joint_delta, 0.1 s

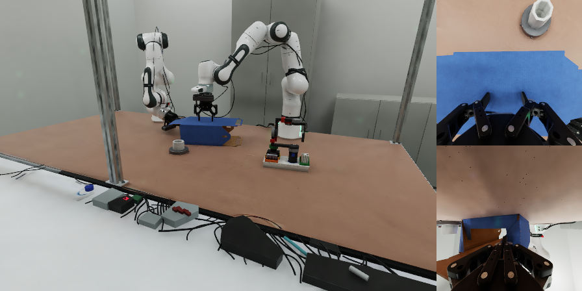R joints 30 23 8 -153 132 111 1, 266 -97 68, 8 95 -29, -100 9 0, 0. L joints -61 12 3 -126 0 138 -75, 306 65 128, 1 0 -100, 31 -95 1, 81. Camera 1665 804 487, -85 -41 -32, -43 90 0

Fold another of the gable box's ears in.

R507506502506503502498499 L503510499503498500515499
